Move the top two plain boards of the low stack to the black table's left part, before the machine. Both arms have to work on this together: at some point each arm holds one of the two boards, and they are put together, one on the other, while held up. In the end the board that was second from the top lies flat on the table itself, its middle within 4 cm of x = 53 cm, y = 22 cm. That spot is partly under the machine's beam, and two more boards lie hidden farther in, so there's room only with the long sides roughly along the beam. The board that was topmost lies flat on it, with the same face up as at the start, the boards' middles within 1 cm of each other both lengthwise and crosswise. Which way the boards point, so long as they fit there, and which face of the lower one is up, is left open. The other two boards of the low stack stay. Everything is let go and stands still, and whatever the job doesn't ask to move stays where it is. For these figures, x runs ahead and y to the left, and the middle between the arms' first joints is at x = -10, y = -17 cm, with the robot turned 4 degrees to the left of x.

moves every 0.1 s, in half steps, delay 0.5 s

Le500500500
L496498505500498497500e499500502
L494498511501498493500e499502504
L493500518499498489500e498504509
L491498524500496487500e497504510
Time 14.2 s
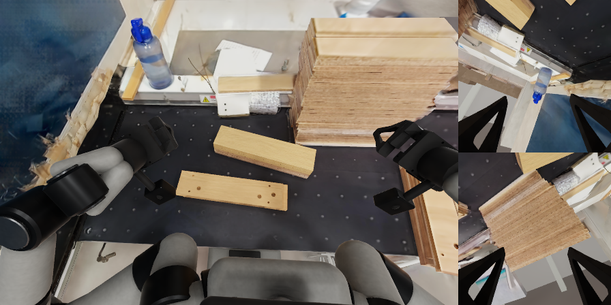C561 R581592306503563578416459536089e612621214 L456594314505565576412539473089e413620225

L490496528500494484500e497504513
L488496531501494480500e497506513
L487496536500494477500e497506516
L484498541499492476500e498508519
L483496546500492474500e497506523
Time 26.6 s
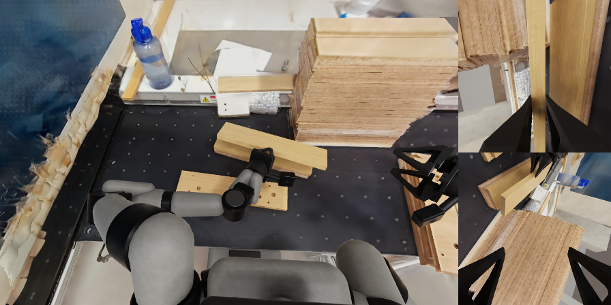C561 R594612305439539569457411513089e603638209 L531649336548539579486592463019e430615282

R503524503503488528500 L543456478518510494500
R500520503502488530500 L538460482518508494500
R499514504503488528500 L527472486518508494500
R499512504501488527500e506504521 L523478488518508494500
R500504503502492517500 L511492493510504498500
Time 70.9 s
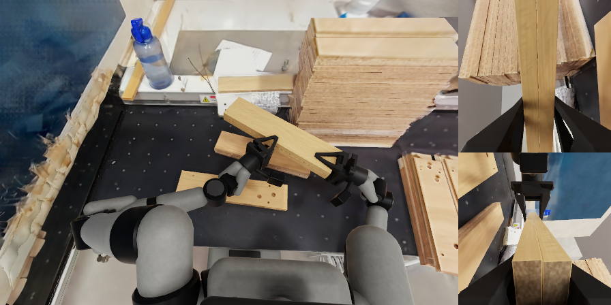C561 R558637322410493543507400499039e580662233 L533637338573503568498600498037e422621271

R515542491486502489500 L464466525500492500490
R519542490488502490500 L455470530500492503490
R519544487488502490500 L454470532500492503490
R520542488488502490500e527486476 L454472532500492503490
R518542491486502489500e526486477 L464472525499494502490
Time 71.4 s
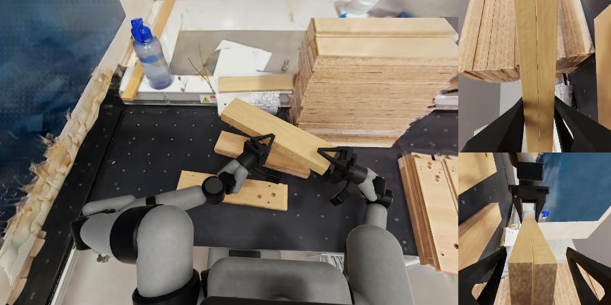C561 R557636322409493542506400496085e580662233 L530638341572504569499600496037e421620271

R513544493486502489500 L470472522499494502490
R507546498486502489500 L486472511
R503546500486502489500 L499474504
R502544501488502490500 L507476501505502497490
R500544503488502490500 L506478502
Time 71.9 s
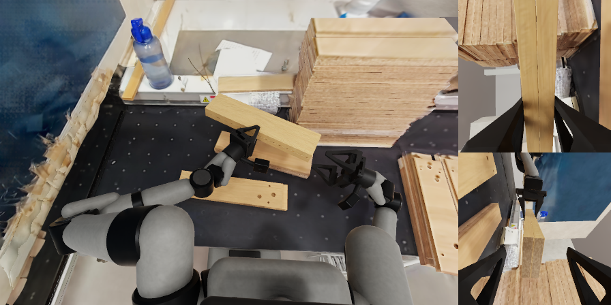C561 R562635319409492542507400496086e584660231 L518636348566510575496600491037e417613269

R500544503488502490500 L506476502
R500544503488502490500 L505478504
R502542504488502490500 L506476502
R502542504488502490500 L506476502506502499490
R499532502491502492500 L505478504
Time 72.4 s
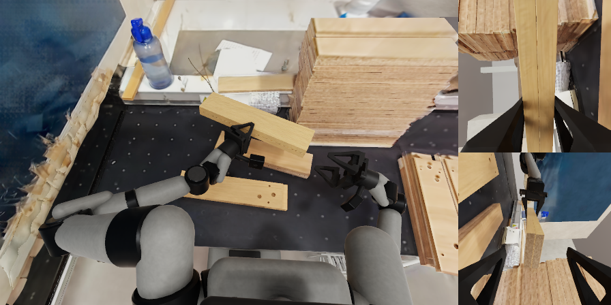C561 R563635318409493541506400496086e587659229 L515636350564512576495599489037e415610268

R499530502492502491500 L506476502507502498490
R499530502492502491500 L506476502505502497490
R499530502491502492500 L506476502505502497490
R499528502492502494500 L506476502507502498490
R499528502492502494500 L506476502507502498490
R500528503493500492500 L506476502507502498490
R500528503492500491500 L506476502507502498490
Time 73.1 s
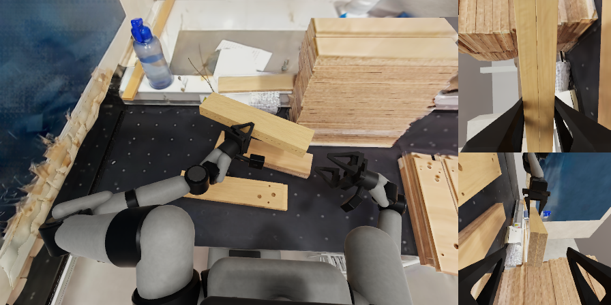C561 R563637318409495542505400498086e587659229 L515636350564512576494599489037e415610268

R499526502491502492500 L506476502507502498490
R497526503492502494500 L506476502507502498490
R497526503492502494500 L504478501505502497490
R500526503493502492500 L506484499
R500526503493502492500 L503492500
R499526502492502494500
R499526502493500492500
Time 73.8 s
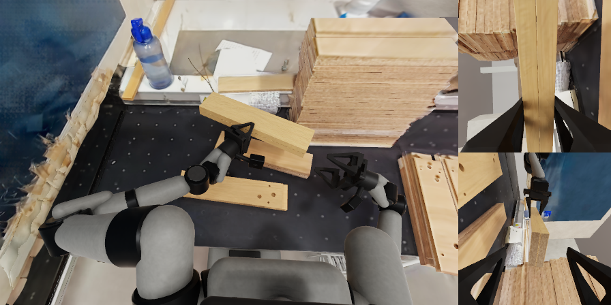C561 R563637318409495542505400498086e587659229 L515635350564512576494599489037e415610268

R500526503493500492500
R499526502493502492500
R499526504492502494500
R497526503492502494500
R497526503491502492500
R500526503491502492500 L499500502e500500500
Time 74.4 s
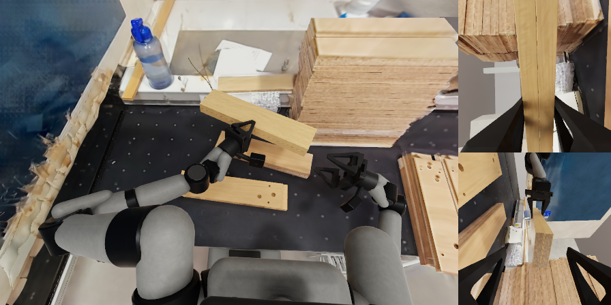C561 R563637318409495542505400498086e587659229 L516633350564510576495599491037e415610269

R500526503493500492500 L490504510500496500490e500504497
R499526502493500492500 L476510520497494500490e495508493
R499526502493502492500 L460522530494490501490e494512488
R497526503492502494500 L447538534493490502490e491516482
R499526504492502494500 L433550538490488502490e489518478
R499526504491502492500 L420556541487484503490e489520476
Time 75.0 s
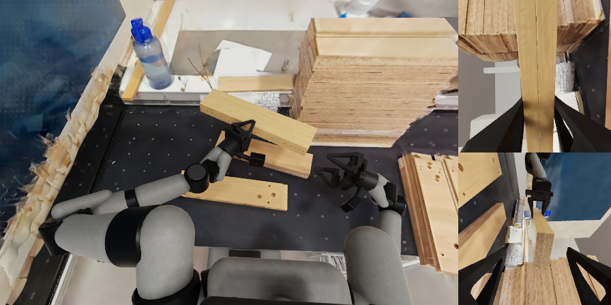C561 R563637318409495542505400498086e587659229 L516633351565509576496600491037e415610268

R500526503491502492500 L413558540487484503490e489520473
R500526503492500494500 L406560537487484503490e488520470
R499526502493500492500 L397562535487484503490e488520467
R497526503493502492500 L391562530486484504490e488518464
R497526503492502494500 L387560522486484504490e486516463
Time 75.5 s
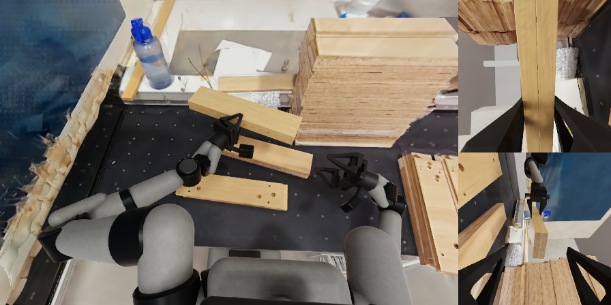C561 R563637318409495542505400498086e587659229 L505635359558509581498600490037e414613265

R499526502492502494500 L388558514487484503490e487512461
R499526502493500492500 L391554507487486503490e489510463
R499526502493500492500 L393548501489488504490e489508463
R499524502493502492500 L400540496491490505490e491506464
R497524503492502494500 L408534492491492505490e492504465
